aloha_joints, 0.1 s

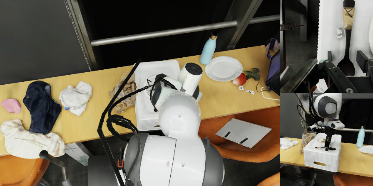R joints 2 15 -19 -126 15 137 54, 521 -139 176, -2 10 -99, 99 15 0, 48. Camera 82 55 1188, 46 -2 -89, -5 -100 0
[0.033, 0.266, -0.325, -2.201, 0.254, 2.390, 0.949, 0.54]

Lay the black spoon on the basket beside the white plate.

[0.032, 0.262, -0.324, -2.203, 0.256, 2.388, 0.946, 0.54]
